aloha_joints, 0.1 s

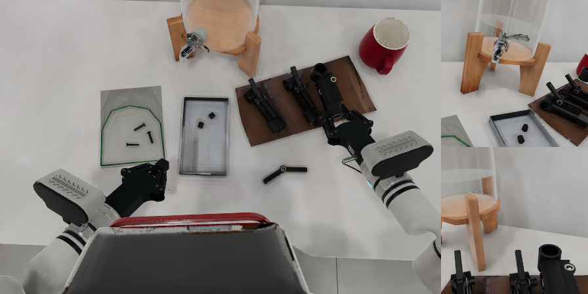R joints -16 108 -109 -74 135 18 -117, 392 -249 73, 84 27 -46, 30 -95 -3, 30. L joints 19 -96 144 103 66 -4 -96, 280 88 112, 70 -53 -48, -48 -85 23, 1. Camera 105 -15 796, 29 0 -96, -1 -100 0
[0.335, -1.675, 2.508, 1.790, 1.150, -0.075, -1.677, 0.02, -0.285, 1.885, -1.900, -1.299, 2.361, 0.320, -2.040, 0.48]

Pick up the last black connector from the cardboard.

[0.335, -1.675, 2.508, 1.790, 1.150, -0.075, -1.677, 0.02, -0.348, 1.844, -1.904, -1.317, 2.368, 0.473, -2.073, 0.00]
